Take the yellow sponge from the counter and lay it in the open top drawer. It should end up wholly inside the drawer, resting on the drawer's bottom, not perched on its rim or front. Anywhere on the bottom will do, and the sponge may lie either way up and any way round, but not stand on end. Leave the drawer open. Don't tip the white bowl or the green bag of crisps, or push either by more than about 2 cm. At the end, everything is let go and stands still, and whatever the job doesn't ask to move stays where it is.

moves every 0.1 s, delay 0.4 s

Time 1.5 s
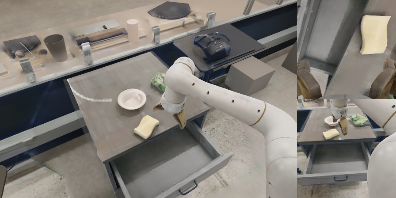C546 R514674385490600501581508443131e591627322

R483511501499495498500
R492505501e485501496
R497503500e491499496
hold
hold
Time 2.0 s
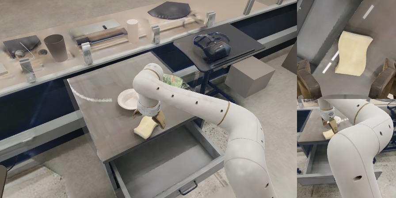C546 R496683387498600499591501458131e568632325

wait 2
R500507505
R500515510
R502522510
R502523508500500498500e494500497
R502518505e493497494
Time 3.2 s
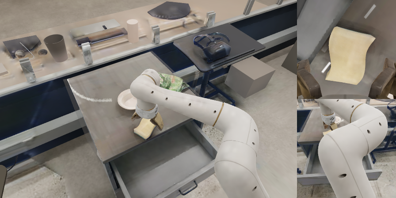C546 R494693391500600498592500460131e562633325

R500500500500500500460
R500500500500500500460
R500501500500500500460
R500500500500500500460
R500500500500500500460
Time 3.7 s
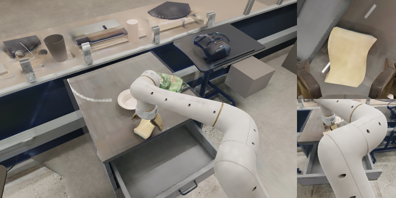C546 R494694391500600498592499460131e562633324

R500500500500500500460
R500500500500500500460
R500500500500500500460
R500500500500500500460
R501494498
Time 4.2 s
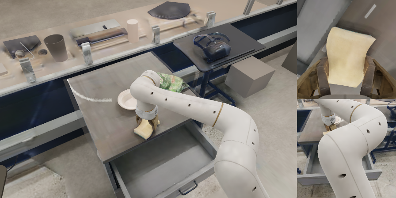C546 R494694391500600498592499460061e562633324

R502487496
R507481486
R512479478
R520481465e533471474
R525485455e543469471
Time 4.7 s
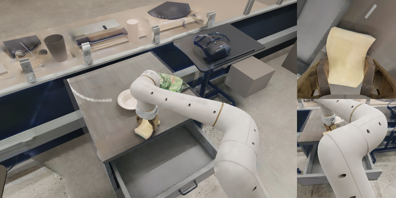C546 R495693391500600498592499460061e563632324

R527491450
R527497451
R522503459
R518507467
R513509478
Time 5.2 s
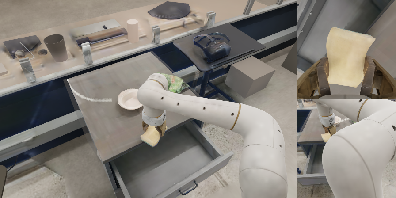C546 R504687375501600498591498459061e575623315

R509508486
R505504494
R503501498
hold
hold
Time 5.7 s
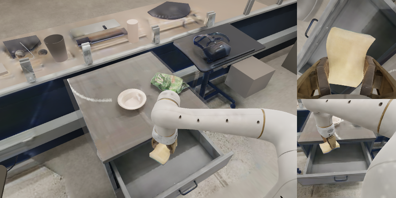C546 R512691358500600498592499460061e593617309

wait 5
R500512501
R500523501
R501538501
R500548501
R500557502
R500560503
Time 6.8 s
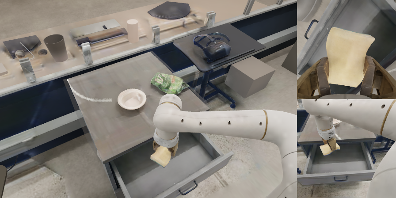C546 R513694357499600498592500460061e594617309

R501562504
R501562504
R501558504
R501554503
R501545502
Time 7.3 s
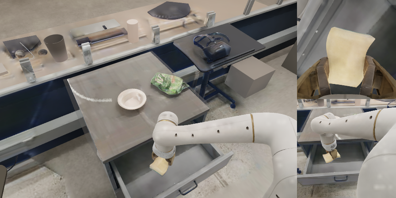C546 R512720359498600499592501460061e589619311

R502538501
R501528500e490509510
R501522500e493508509
R501515501
R501510500
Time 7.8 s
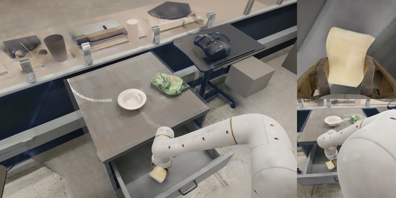C546 R511744360499600499592500460061e579623316

R501505499
R500502500
hold
hold
hold
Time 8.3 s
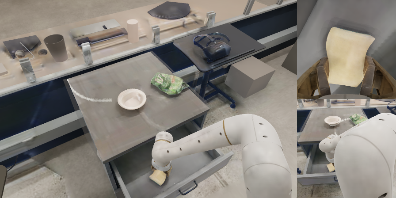C546 R512753361500600498592500460061e575626320

hold
R500500500500500500536
R500500500500500500536
R500500500500500500530
R500500500500500500511
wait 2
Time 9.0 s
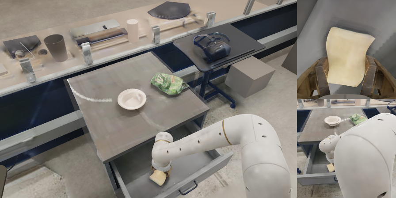C546 R512754361500600498592499460075e575626320

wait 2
R500492500
R500484500
R499470500
R499461500
R498451498
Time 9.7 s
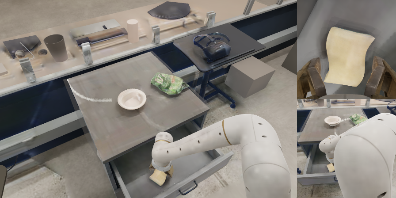C546 R512754361500600498592499460096e576626319

R498445497
R500443493
R503444490
R505451485
R507458482
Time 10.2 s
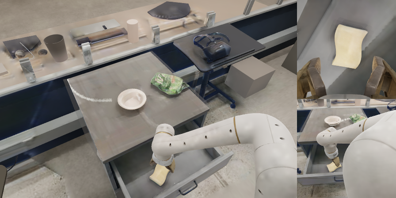C546 R513739360501600498592498460096e582623316

R506470482
R504479485
R502490491
R500497495
R500500497
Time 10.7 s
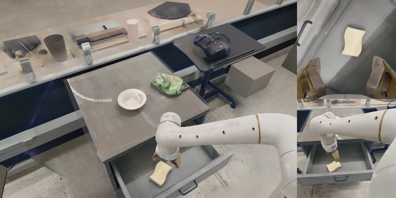C546 R516713354501600498592499460096e595618310

R499500497
R499500498
R499500498
hold
hold
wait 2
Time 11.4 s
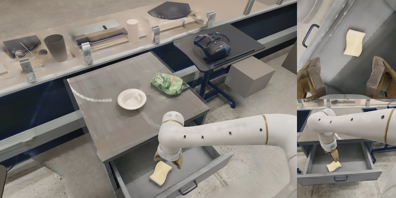C546 R517709352500600499592500460096e598617308

hold
hold
hold
hold
hold
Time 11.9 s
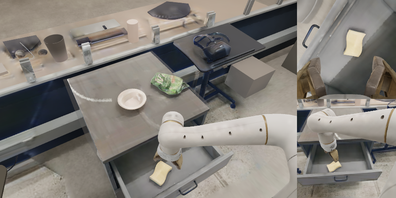C546 R517709352500600498592500460096e598617308

hold
hold
hold
hold
hold
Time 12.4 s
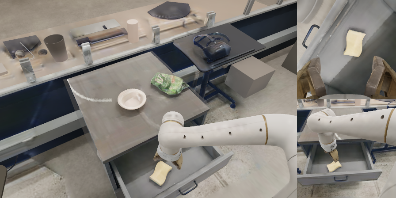C546 R517709352500600498592500460096e598617308

done
